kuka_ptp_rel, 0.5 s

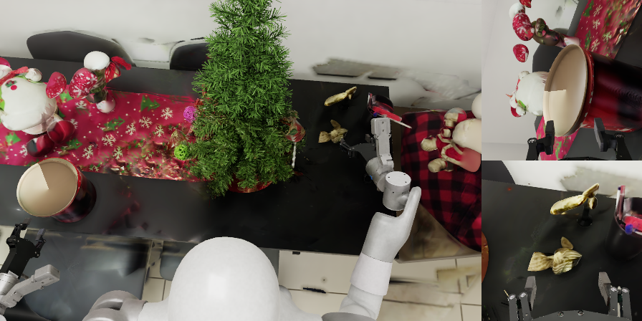R joints 14 18 14 -95 -10 53 44, 572 -318 160, 79 23 -57, 28 -96 0, 71. L joints 58 19 -63 -104 3 -43 -35, 207 542 203, 95 -5 -29, -29 -43 -86, 46. Camera 20 -4 1299, 37 2 -93, 10 -100 2

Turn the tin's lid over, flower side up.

L: PTP_REL {A1 -2.88, A2 -1.25, A3 -0.50, A4 2.71, A5 5.16, A6 -5.26, A7 2.68}
L: GRIP(46.4)
